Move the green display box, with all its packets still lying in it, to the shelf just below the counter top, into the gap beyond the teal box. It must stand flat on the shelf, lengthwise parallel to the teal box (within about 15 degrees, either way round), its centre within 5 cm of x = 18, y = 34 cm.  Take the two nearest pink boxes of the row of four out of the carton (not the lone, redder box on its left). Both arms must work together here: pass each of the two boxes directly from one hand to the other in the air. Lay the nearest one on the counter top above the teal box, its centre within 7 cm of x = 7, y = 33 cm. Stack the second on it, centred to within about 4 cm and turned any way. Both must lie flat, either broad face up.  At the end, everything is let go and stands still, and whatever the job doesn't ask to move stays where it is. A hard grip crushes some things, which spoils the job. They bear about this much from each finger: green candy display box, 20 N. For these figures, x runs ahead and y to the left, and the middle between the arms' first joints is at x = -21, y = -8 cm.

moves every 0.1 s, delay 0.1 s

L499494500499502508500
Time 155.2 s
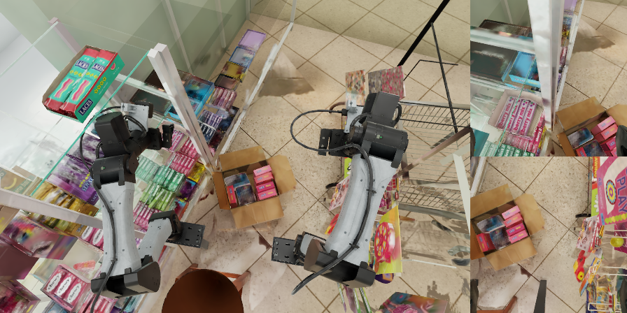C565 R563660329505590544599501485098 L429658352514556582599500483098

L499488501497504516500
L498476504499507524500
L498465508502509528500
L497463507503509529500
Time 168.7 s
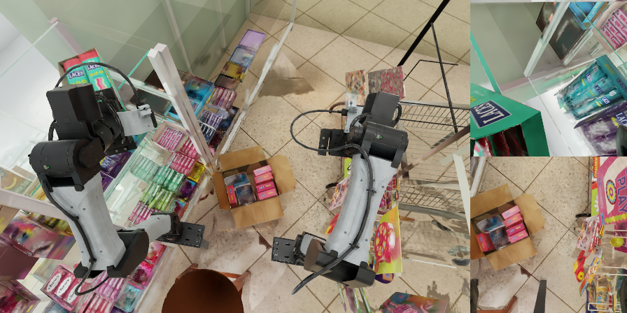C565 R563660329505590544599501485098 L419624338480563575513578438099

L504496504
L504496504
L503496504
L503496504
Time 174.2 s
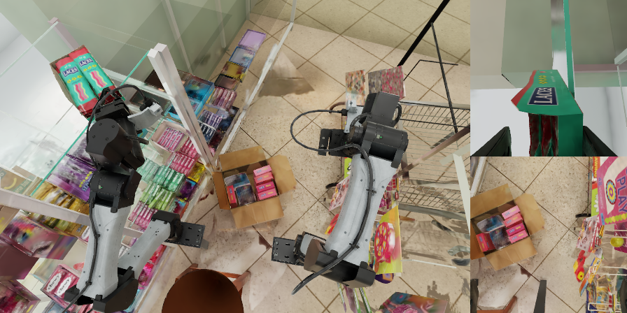C565 R563660329505590544599501485098 L416618348459501591500600499046

L500499500500500500495
L500498500501500500495
L500498500501500500495
L500499500501500500495
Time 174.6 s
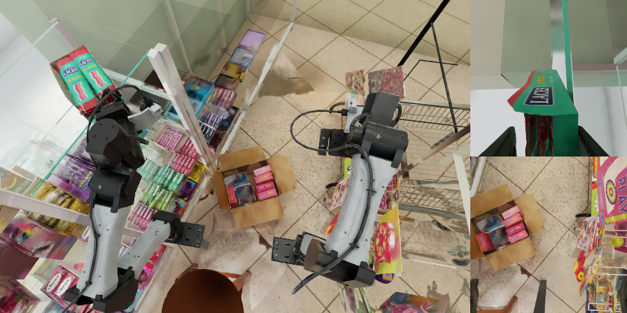C565 R563660329505590544599501485098 L416618348459502591499600498040

L500499500501500500495
hold
hold
hold
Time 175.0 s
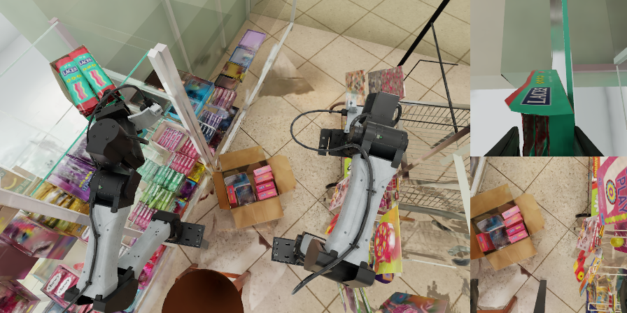C565 R563660329505590544599501485098 L416618348459501591499600498037

L502499494500499500500
L504500489
L505500486500498500500
L505500486
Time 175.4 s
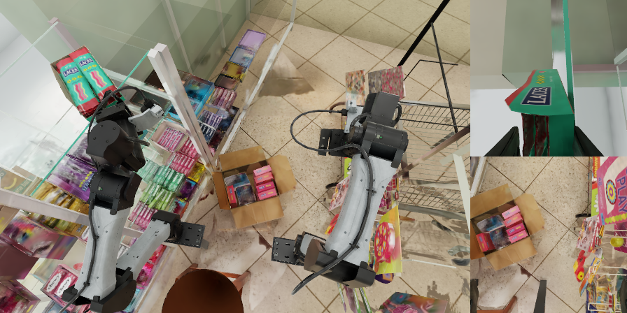C565 R563660329505590544599501485098 L417617346460501591500600499037

L503501489499497500500
L502501491499497500500
L502501491
L503500490
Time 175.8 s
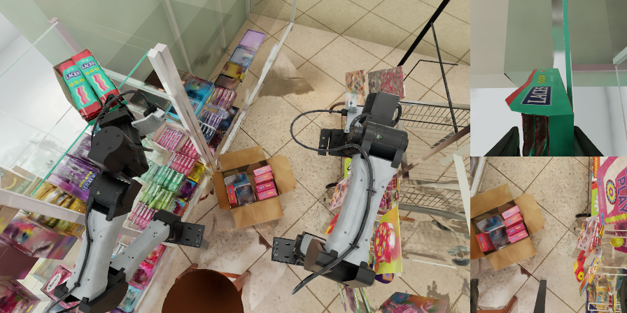C565 R563660329505590544599501485098 L419617343459501591499600499037

L503500491
L501500494499499500500
L500500496
L500500497500500500524
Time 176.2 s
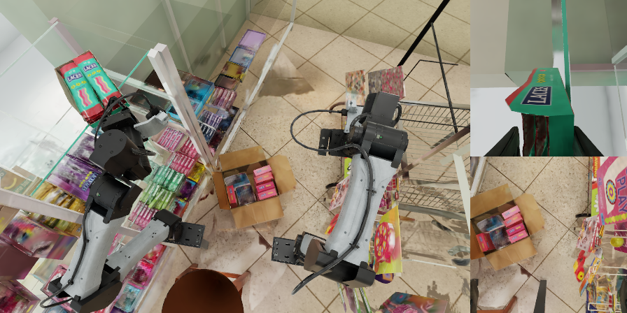C565 R563660329505590544599501485098 L421618342459501591499600499037

L500499497500500500524
L500500498500500500512
L501500499
hold
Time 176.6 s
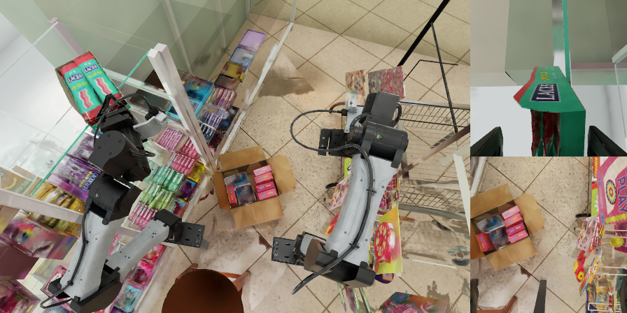C565 R563660329505590544599501485098 L420617341459500591500600499059

hold
hold
hold
hold
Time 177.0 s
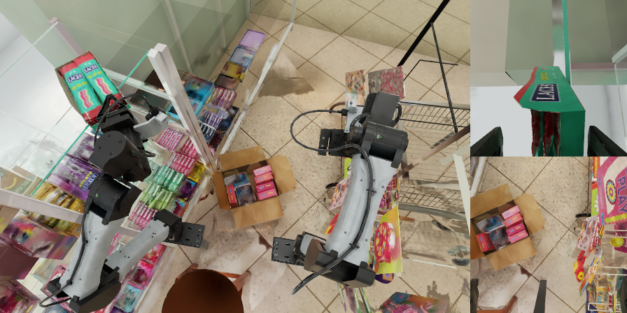C565 R563660329505590544599501485098 L420617341459500591500600499059

hold
L498500505
L496499510
L495500513
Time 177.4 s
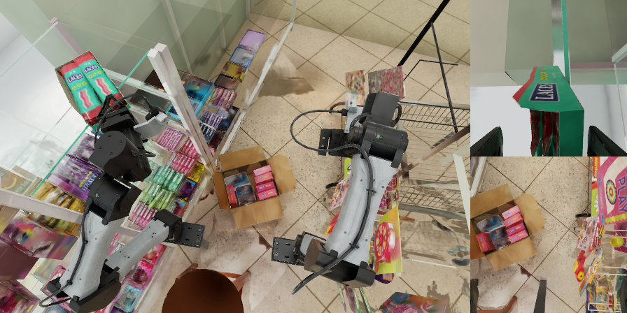C565 R563660329505590544599501485098 L419617341457501590499600499059

L496500515500501500500
L498499514
L499499512501502499500
L499499512
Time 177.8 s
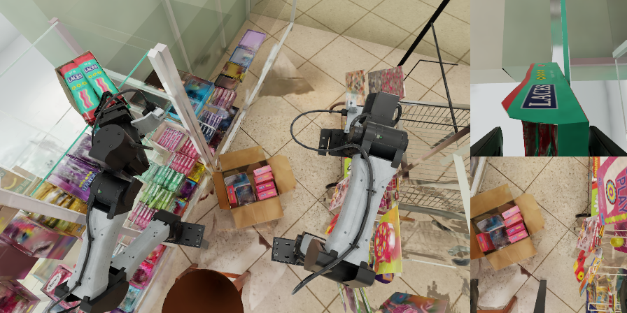C565 R563660329505590544599501485098 L417618344456501590499600498059

L498499511501501500500
L497499511
L498500509500500500495
L499502507500500500495
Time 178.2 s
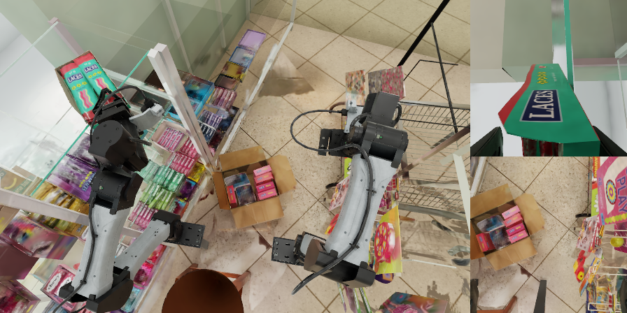C565 R563660329505590544599501485098 L416618346455501589499600498058

L500501505500501500495
L500500504501501500495
L500500504501501500495
L500500503500501500495
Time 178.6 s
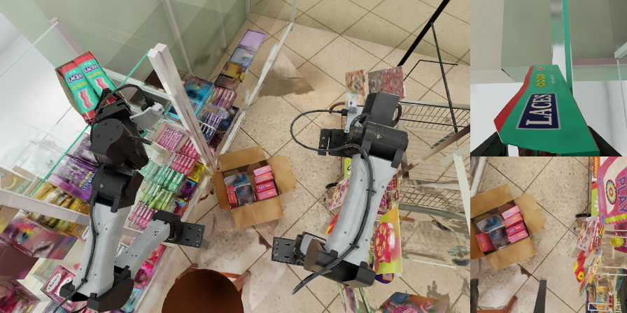C565 R563660329505590544599501485098 L416618347455501589499600499051

L500501503500501500495
L500502503500501500495
L500502503500500500495
L500501502500500500495
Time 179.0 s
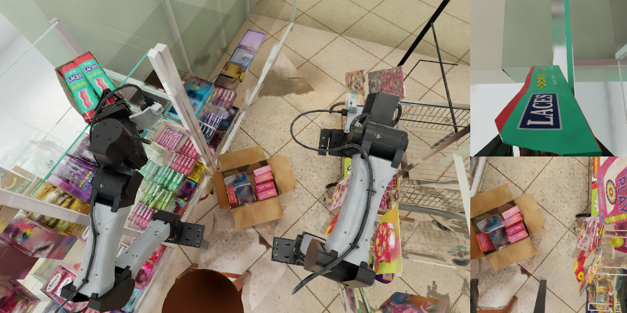C565 R563660329505590544599501485098 L416618347456501590499600499044

L500500501500500500495
L500500500500500500495
L500499500500500500495
L499500500
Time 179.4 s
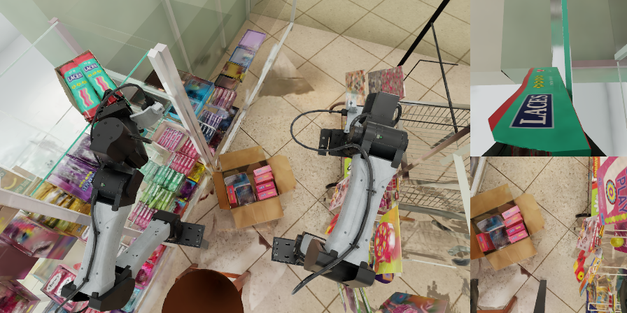C565 R563660329505590544599501485098 L416618348456501590499600498037

L500500500
L500500500
R496511504501494499460 L507490498499505500495
R492521507502489499460 L515480497499510500495
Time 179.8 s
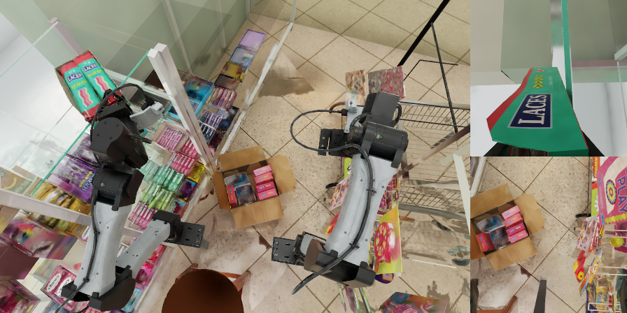C565 R563660329505590544599501486077 L416618348456502590499600498037

R488530505501485499464 L521476495500518499495
R483531503501482500482 L524477494503524498507
R482530502502481500492 L525477491504528498500
R481530502502481500500 L524476487505529497500
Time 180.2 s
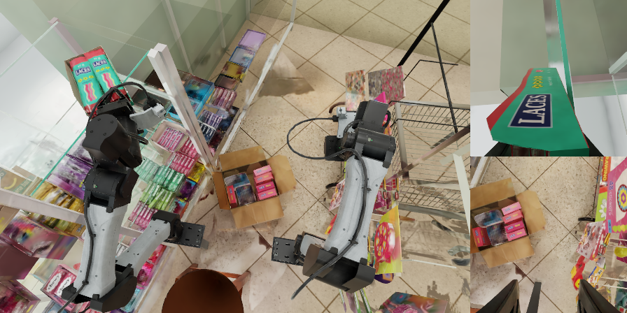C565 R561672331500590544600500500041 L420617348471506596498600493036

R481530502501481501500 L528474485506530497500
R481530503501481501500 L533474485506531498500
R481530503502481501500 L538473483506532498500
R481530503502481500500 L541473480506533499500
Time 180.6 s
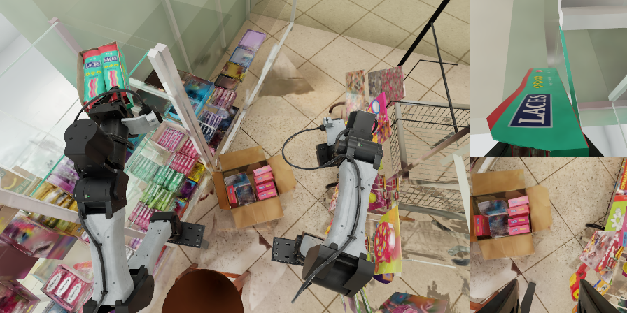C565 R557684333493590543599500517041 L424614346494507600500600493036

R481530502502481500500 L546471478506533499500
R481529503502481501500 L549471477505533499500
R481531503501482501500 L550473477505531500500
R481532503501482501500 L546477477505529500500
